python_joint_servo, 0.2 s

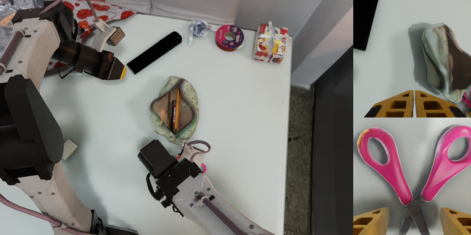R joints 51 89 44 -42 7 62, 169 1 15, 12 -3 -99, -20 -98 0, 49. L joints 20 120 98 -69 42 39, 413 208 118, 21 -63 -75, -39 -76 53, 0. Camera 97 -1 701, 35 7 -93, 19 -98 0
right.servo_j([0.897, 1.562, 0.772, -0.726, 0.123, 1.085])
right.gripper.move(0.049)
left.servo_j([0.341, 2.098, 1.716, -1.210, 0.731, 0.678])
left.gripper.move(0.000)

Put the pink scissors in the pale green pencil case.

right.servo_j([0.894, 1.562, 0.760, -0.720, 0.126, 1.076])
right.gripper.move(0.048)
